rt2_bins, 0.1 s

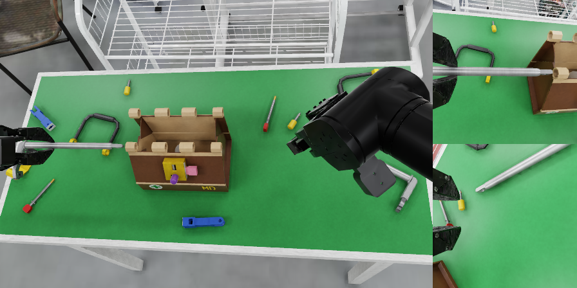R 521 -219 137, 34 22 -91, -67 74 -7, 34. L 463 318 192, 43 -27 -86, -90 -1 -44, 14. Camera 157 -198 915, 40 19 -90, 10 -98 -16

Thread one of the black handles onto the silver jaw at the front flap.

0 137 120 126 129 125 116 165 128 128 128 128 128 128 255
